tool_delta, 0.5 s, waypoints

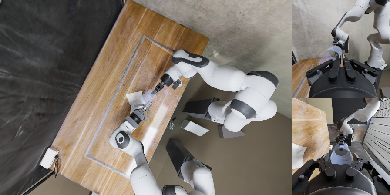R 33 1110 81, -72 0 -70, 0 -100 0, 85. L 16 1109 21, 69 0 72, 72 0 -69, 5. Camera 1392, 0 100 6, 100 0 0

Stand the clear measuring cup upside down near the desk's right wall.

R499499514500500500500 L500500500500500500495
